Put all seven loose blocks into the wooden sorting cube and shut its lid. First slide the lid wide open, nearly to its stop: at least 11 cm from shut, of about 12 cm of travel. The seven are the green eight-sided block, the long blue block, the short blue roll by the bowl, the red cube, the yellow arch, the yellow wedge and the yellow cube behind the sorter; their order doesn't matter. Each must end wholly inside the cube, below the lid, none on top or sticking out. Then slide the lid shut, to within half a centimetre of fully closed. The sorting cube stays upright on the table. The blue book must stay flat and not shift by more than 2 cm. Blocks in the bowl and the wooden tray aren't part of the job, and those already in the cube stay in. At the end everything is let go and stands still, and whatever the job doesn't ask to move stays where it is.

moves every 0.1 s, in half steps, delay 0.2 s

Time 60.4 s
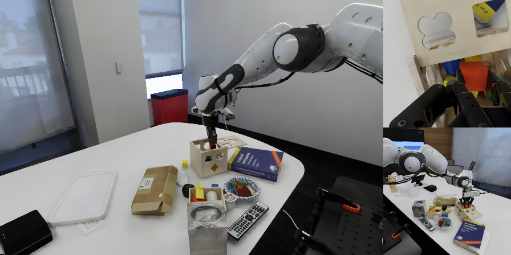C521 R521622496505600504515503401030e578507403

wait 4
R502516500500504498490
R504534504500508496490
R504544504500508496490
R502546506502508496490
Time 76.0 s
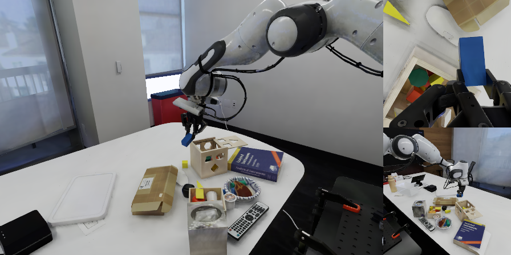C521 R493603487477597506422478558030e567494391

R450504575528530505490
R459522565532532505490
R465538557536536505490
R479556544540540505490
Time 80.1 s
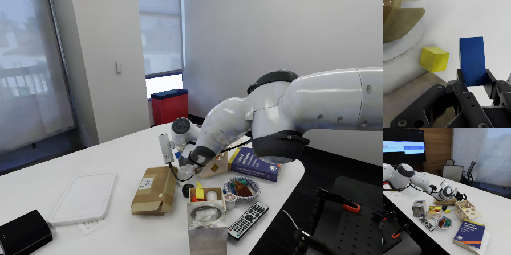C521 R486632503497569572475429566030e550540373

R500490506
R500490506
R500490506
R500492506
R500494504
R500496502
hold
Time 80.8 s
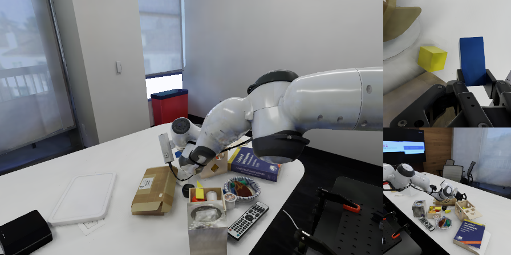C521 R486631504497568573475429566030e550540373

hold
R500508510
R498520520
R499528524498498500490
R503534526
R504532520
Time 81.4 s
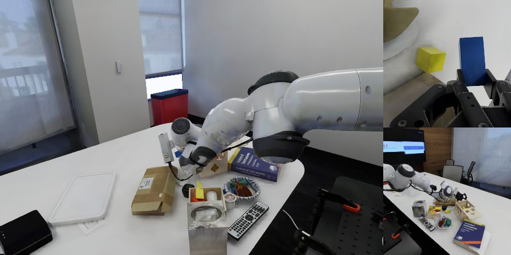C521 R485632505497568573475428565030e551541374

R500528514
R496524506e529518531
R494522502e527512529
R496514500
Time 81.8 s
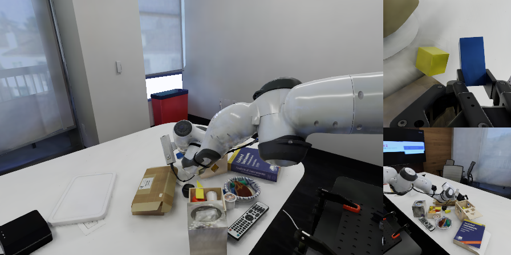C521 R487635508497568573474429565030e555546379

R498506502
R500504498
R500508492
R502508484
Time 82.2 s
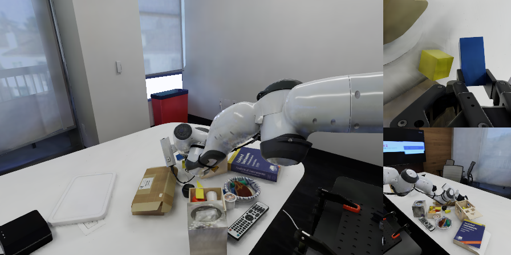C521 R486637508496567574474428564030e557547381

R504504478
R507502474
R507498472
R509494468
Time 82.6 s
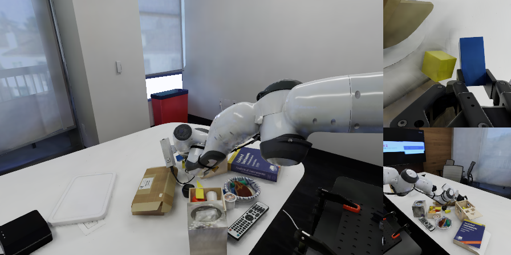C521 R486638507496568574474428565030e557547381

R511494464e461448467
R513494460e459446465
R515494458
R517494456
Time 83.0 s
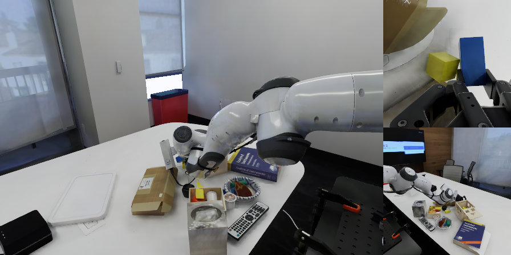C521 R486639504496567574474428564030e554544377

R517494454
R519490454
R519486454
R517474464
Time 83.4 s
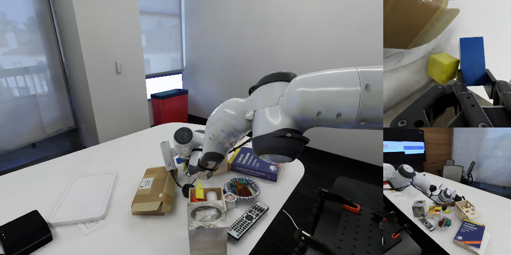C521 R487638500496567574474428564030e550540373

R515462474
R510428478494496500490
R506400480492488498490
R504378478490482494490
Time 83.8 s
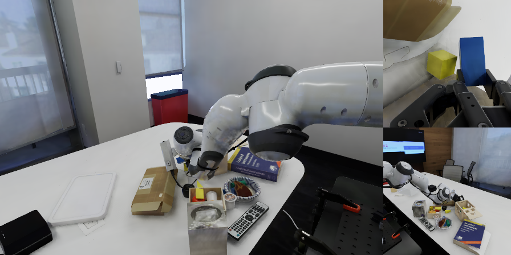C521 R488635497496567574474428564030e547535370

R505368474488480492490
R505368468486478492490
R505370464484474492490
R515398464482464490490
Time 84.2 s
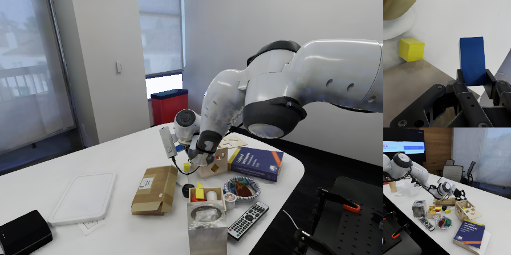C521 R487617499493567574468428561030e545521370

R525422467482454486490e557354541
R533450469482446486490
R537466473482444486490
R533476475482442486490
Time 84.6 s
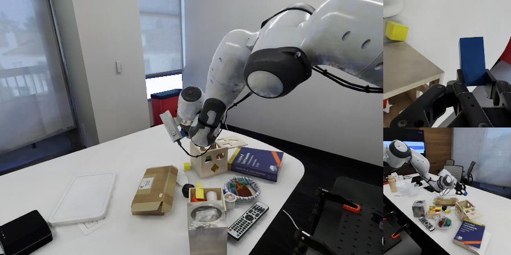C521 R488602499486571569454433558030e550503374

R528478479484442486490
R522476478486440486490
R523478476488440486490
R525480475488440484490
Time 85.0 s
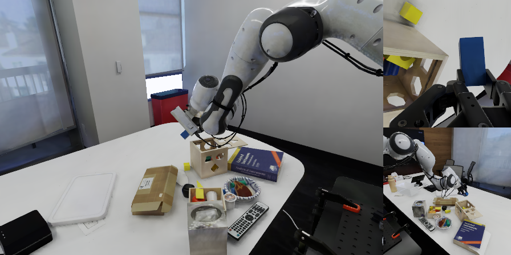C521 R494600500475577558435442549030e564492387

R527484475486440482490
R525484475486440482490
R523484474488440482490
R520484478488440482490e589496534
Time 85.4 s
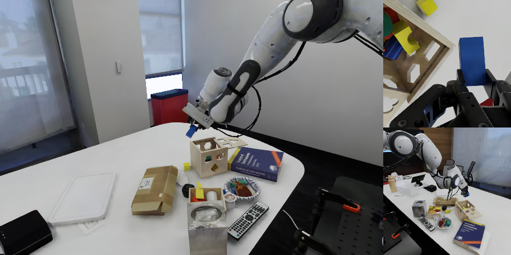C521 R499598501466582546420449531030e582488398

R518488478488440484490
R512492480488440484490
R508498484488440486490
R504506488486440488490
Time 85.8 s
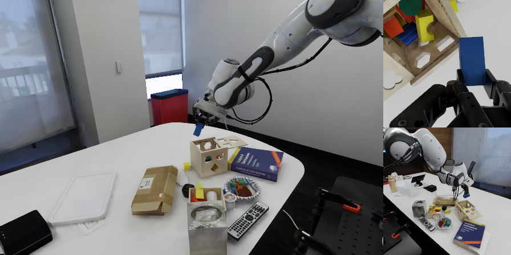C521 R506595501464588532409459510030e597487404

R502512490486440490490
R494540492486442492490
R486562494486448494490
R476558491488460498490
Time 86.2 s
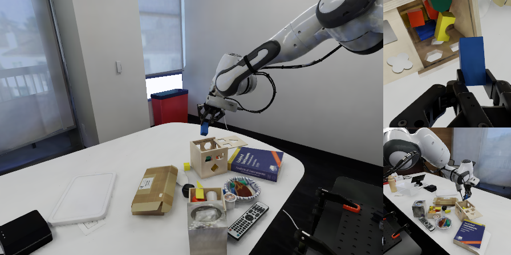C521 R512595501466593517406468487030e604491408

R466560489490472502490
R462554487494480502490
R460546485496486502490
R462538483496488502490
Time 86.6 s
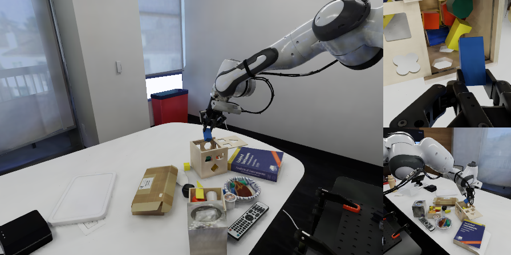C521 R514604502468594508408471473030e604500411

R466532485498488500490
R472526487498488500490
R476522487498490500490
R478520488498490498490
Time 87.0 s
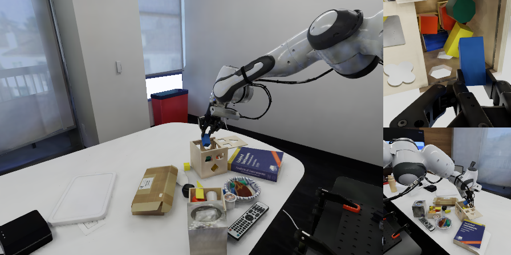C521 R512610501467594506409470471030e603505412

R478520488498490498490
R476520487500490498490
R476516487500490498490
R478510488500490498490
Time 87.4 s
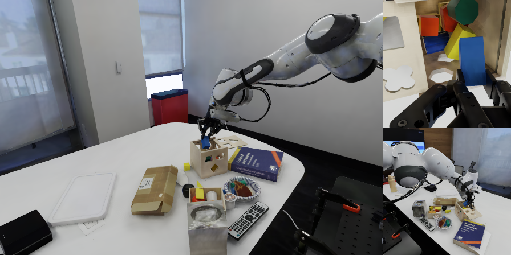C521 R512613501466594505409469471030e602508412

R480504490500490498490
R480502490500492498490
R480502488500492498490
R480502486500492498490
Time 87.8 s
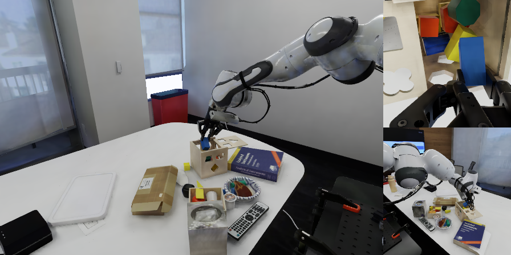C521 R511615501467594505410469470030e601509412

R480502486500492498490
R480502486500492498490
R482502486500492498490
R482502486500492498490
R484502488498492500490
R488500492498494500490
R490500492e484496496
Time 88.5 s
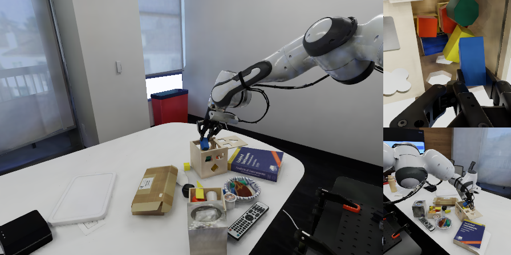C521 R510615501467594505410470469030e601509412

R488500492
R486500490
R484496490
R486494490
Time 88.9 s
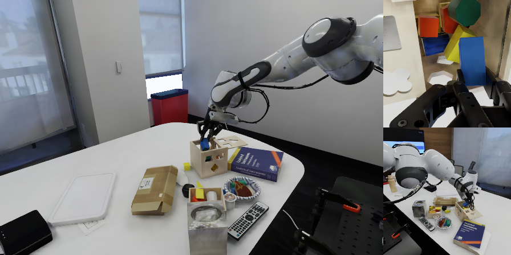C521 R511615501467594505410470469030e600509412

R486494490
R490496490
R492496492
R494496492
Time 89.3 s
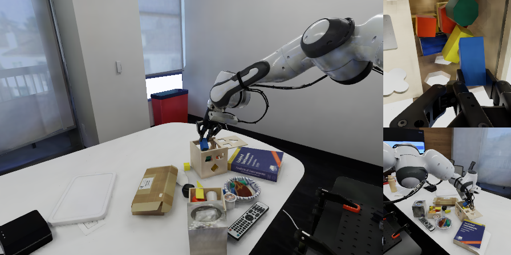C521 R510615501467594505410470468030e599509412

R494496492
R494496492
R494496492
R494496492
R496496492
R498496494
R502496496
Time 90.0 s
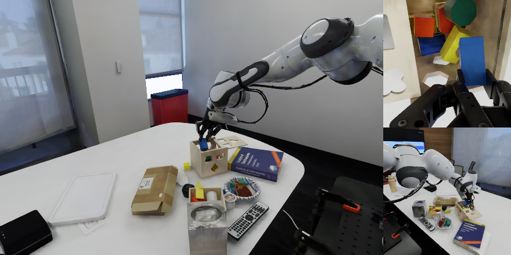C521 R509615500466594504410469468030e599509412

R504496496
R504496496
R504496496
R500502498500514492490
R496506498502530488490
R492510496502544484490
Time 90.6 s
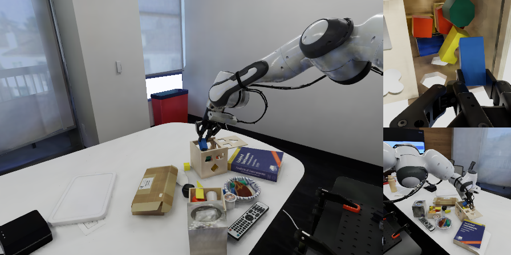C521 R509615500466594504410469468030e598509411

R486508494504550482490
R488514496504548484490
R492520498506542486490
R498520502506532492490
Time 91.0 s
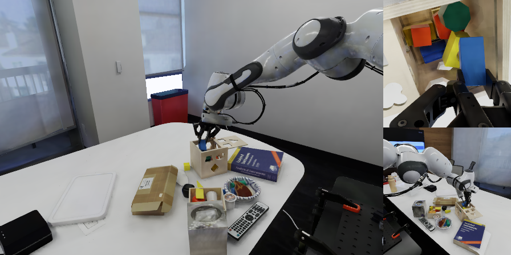C521 R508617499476597508404477485030e592508409

R502524506506520496490
R504524506504512498490
R504524508504508500490
R502528506504506502490
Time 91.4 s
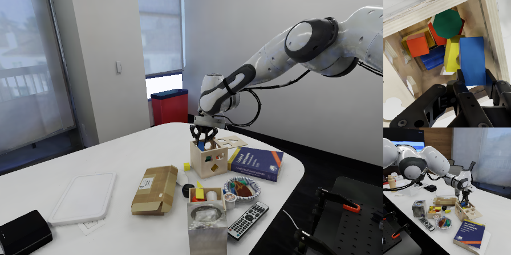C521 R507619498483598512402483499030e587507407

R500532502504504502490
R496532502504504502490
R494528502504504504490
R492524502504504504490
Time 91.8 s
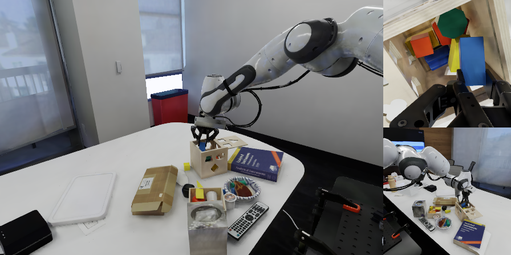C521 R508621498484598512401484500030e587507407

R492522504504504504490
R494522504504504504490
R494522504504504504490
R494522504506502504490
R494522504506502504490
R494522504504502504490
R494522504504502502490
R494522504504502502490
R494522504504502502490
R494522504504502502490
R494522504504502502490
R494522504504502502490
R496520504
R496518504
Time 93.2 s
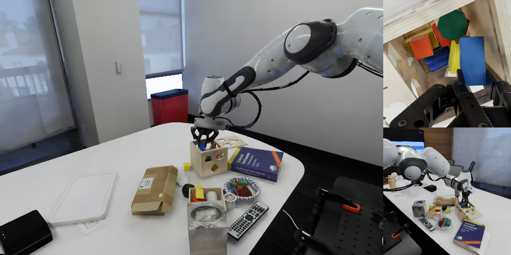C521 R508621498484598513401484500030e587508407

R498518502
R498516502
R498514500
R500510500
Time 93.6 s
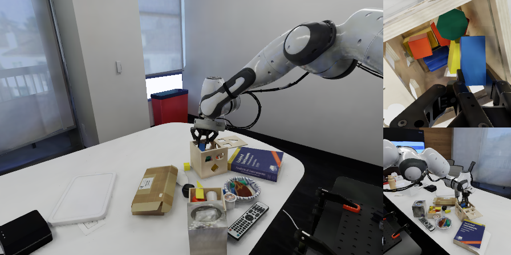C521 R508622499483598514401483501030e586509407

R500510500
R500510500
R500506496502502502514
R502502494502502502507
R502472488502518504507
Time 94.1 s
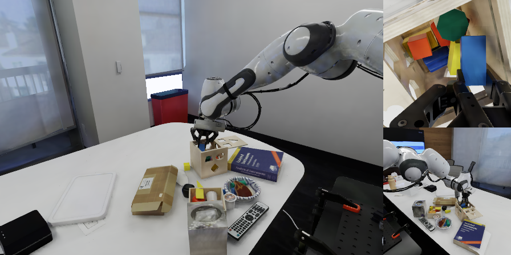C521 R508623499483598514401483501030e586509407

R504442482502534506500
R499420474502544506500
R497408462502550506500
R487414450502554504519
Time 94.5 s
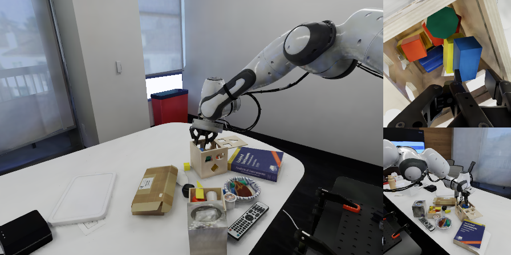C521 R506621499481597517403479511036e586507407

R481426440502556504519
R467448435500556506515
R455466433500556506505
R447486435500556508500
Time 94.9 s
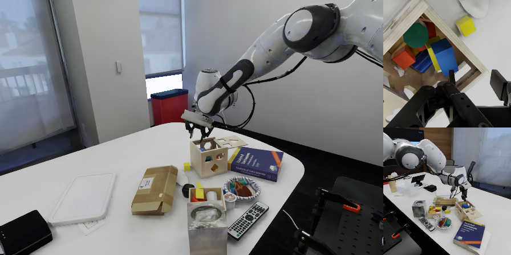C521 R500611496483595525410475535053e582498403

R443500439500558508500
R449524453500558510500
R457542469500558510500
R472566491502554510500
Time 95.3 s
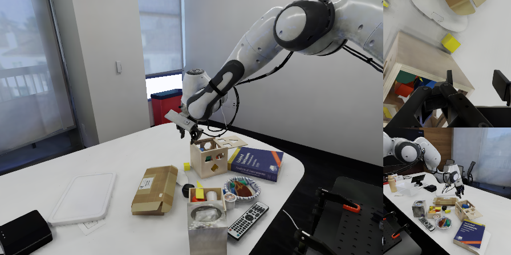C521 R489609488487594531424471558055e573495396

R484584510502550510500
R492584520502542510500
R497578526500534510500
R501564528500528508500
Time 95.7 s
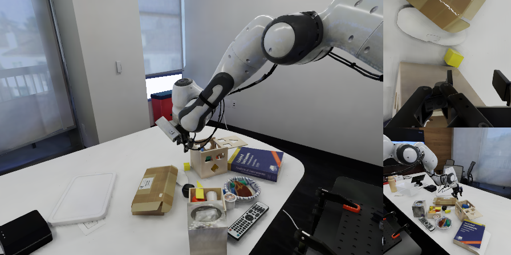C521 R485618484493593535442467575055e565501392

R503552526500524508500e486564500
R504542522500520506500
R500534516498516506500
R500528512498512504500
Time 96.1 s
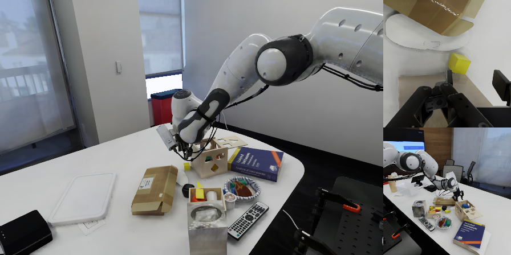C521 R485628487495593537453465581055e562511392

R502524510498512504500
R508522510498512504500
R508522508496512504500
R508524508496512504500
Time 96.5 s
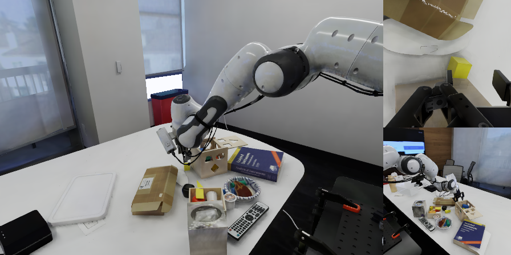C521 R485631489495592538457464583055e561517391

R508518506496510502500
R510514504496508502500
R510508502496508500500
R510506502496508500500
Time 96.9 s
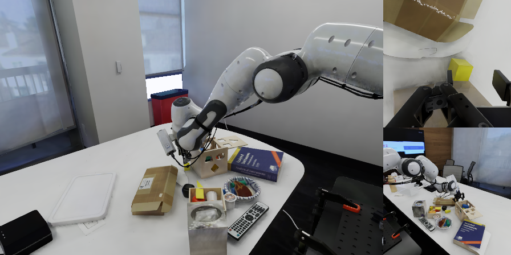C521 R485634490495592539460463584055e561519391

R510504500496506500500
R510504500494506500500
R512504498494506500500
R512506498494506500500
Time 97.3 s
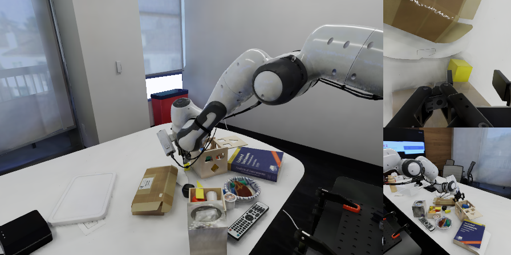C521 R484634490495592539460462583055e561520391

R512506498494506500500
R512506498494506500500
R512506498494506500500
R512506498494506500500
R512506498494506500500
R512504498494506500500
R510502500
R506500500
R506500502
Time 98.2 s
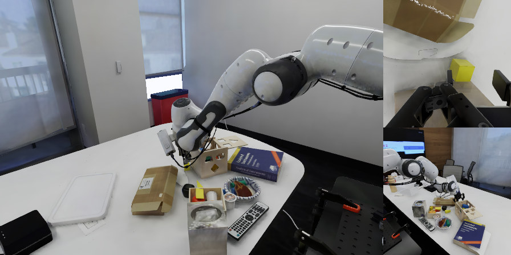C521 R485635490496592538462463585055e561521391

R506500500
R506500500
R504500500
R504500500
R504500500
R504500500
R504500500
R504500500
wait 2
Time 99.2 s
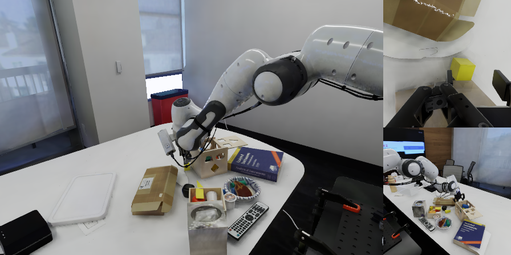C521 R485635490496593538463464586055e561521391

hold
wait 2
R502518510498500502500
R503536524498502506500
R505550528500502506500
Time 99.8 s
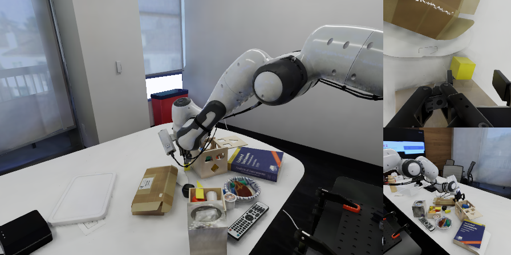C521 R486635490496593537463464586055e561521392

R505558528
R502554522
R496546516
R492534512
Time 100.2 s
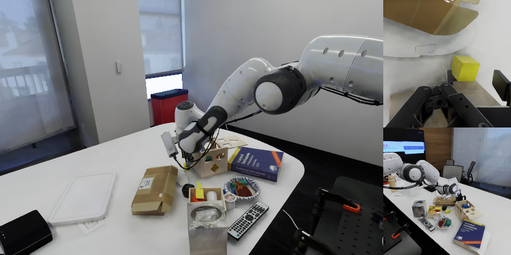C521 R488641493496593536465464587055e563528393

R492524512
R492520512
R494518510
R494512508
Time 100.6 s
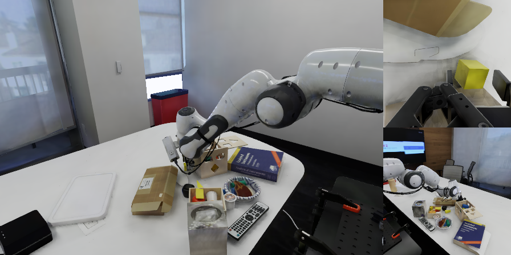C521 R488646494495593536465464587055e565537393

R494508506
R494504504502500502460
R494502502500500502460
R496500502500500502460
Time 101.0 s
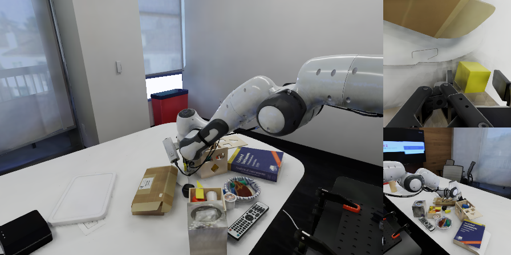C521 R488648495495593537465464587053e566541392

R496500502500500500460
R500504500500500500464
R498504500500498500464
R498504500500498500464
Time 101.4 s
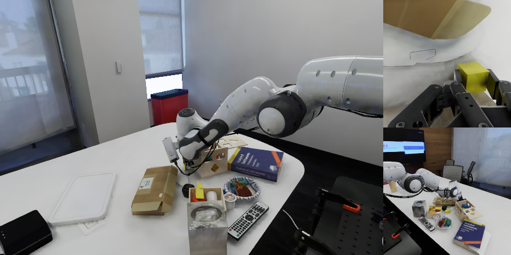C521 R488648495495593537466464587035e566542392

R498504500
R498504500
R498504500
R498504498
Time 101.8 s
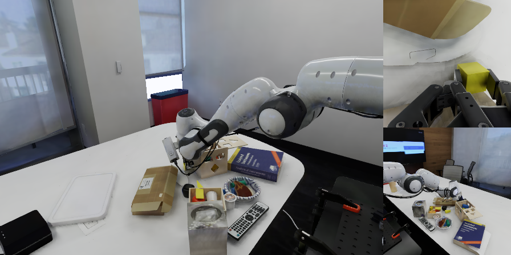C521 R488648496495593537466464587035e566543392

R498464496
R498424494
R496388494
R498362488
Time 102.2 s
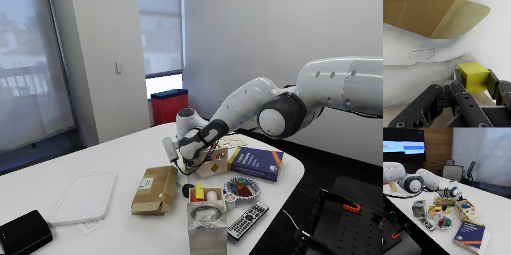C521 R488647496495593537466464587035e566541392

R502352482
R507356474
R513362470
R519368468
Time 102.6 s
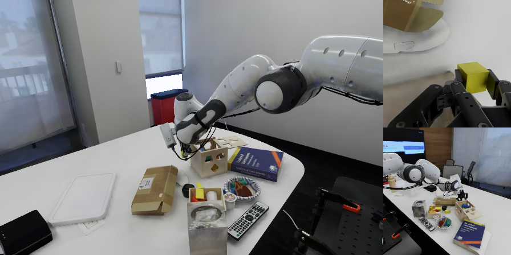C521 R485629499493592538466462586035e564525394

R541376469494500494490
R561382469490500490490
R587424472484500488490
R605466476480500488490
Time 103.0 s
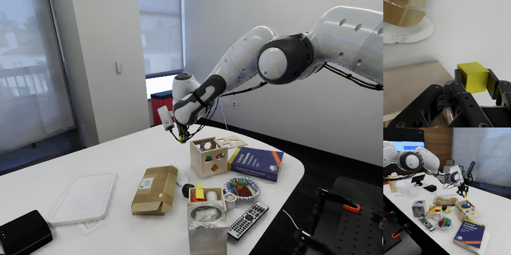C521 R485610499493592538466462586035e564508393

R611498478480500490490
R608526480480500490490
R603536478480502490490e528466507
R593538476482502492490
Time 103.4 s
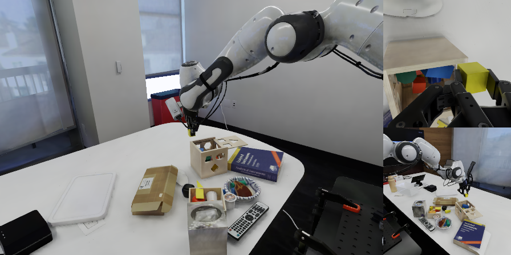C521 R498604499499595530465471589035e569498394

R571524478486500494490
R558522481488500494490
R548522483490500494490
R540522483490502494490
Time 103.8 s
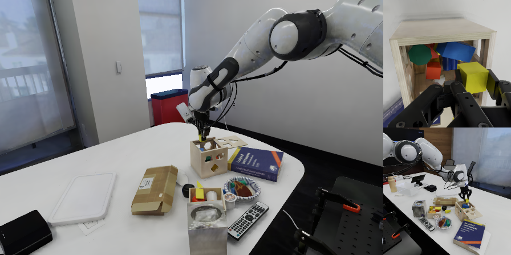C521 R510611498502597522465480591035e572498397

R534522487492502494490
R528522489492502496490
R524518493494500496490
R520516494
